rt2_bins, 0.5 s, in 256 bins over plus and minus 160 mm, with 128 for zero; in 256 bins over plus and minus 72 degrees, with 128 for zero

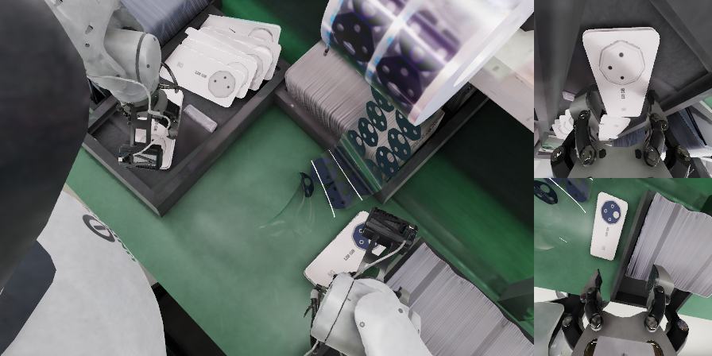R 336 -224 144, 34 4 -94, 30 -95 7, 81. L 308 267 47, 0 1 -100, -61 79 0, 71. Camera 159 -178 965, 23 22 -95, 70 -71 0

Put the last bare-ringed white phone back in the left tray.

0 128 128 128 128 128 128 81 128 128 134 127 128 129 81
